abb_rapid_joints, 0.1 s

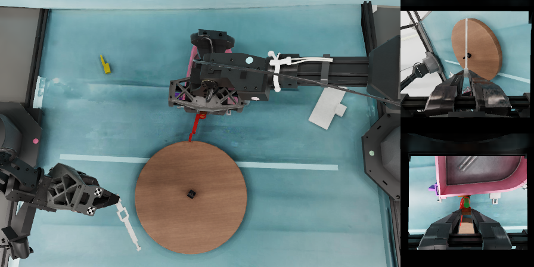R joints -9 30 -7 -2 67 84, 87 3 67, 4 2 -100, -5 -100 -2, 17. L joints -33 -28 57 51 22 36, -125 172 155, -15 -73 -67, 29 61 -74, 7. Camera -184 37 815, 27 -3 -96, 2 -100 4
T_ROB_R: MoveAbsJ [-8.7,29.9,-7.3,-2.3,66.6,84.2], vmax, fine, tool0;
T_ROB_R: g_MoveTo 17.5;
T_ROB_L: MoveAbsJ [-33.5,-28.4,57.3,50.7,21.7,36.1], vmax, fine, tool0;
T_ROB_L: g_MoveTo 7.4;

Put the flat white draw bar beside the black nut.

T_ROB_R: g_MoveTo 0.0;
T_ROB_L: MoveAbsJ [-28.0,-29.0,61.4,61.5,12.3,19.4], vmax, fine, tool0;
T_ROB_L: g_MoveTo 0.0;
